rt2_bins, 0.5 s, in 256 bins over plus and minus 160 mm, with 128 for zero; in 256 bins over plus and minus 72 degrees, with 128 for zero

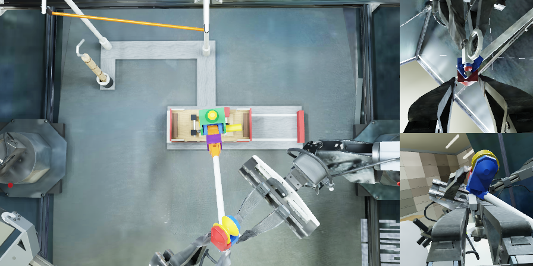R -117 -46 349, -56 72 42, 73 67 -18, 9. L -126 -11 390, 83 -48 29, 56 65 -51, 25. Camera -3 4 857, 8 2 -100, 1 -100 -2

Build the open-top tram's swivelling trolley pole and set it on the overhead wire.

0 128 128 128 108 156 140 255 128 127 128 128 128 128 255
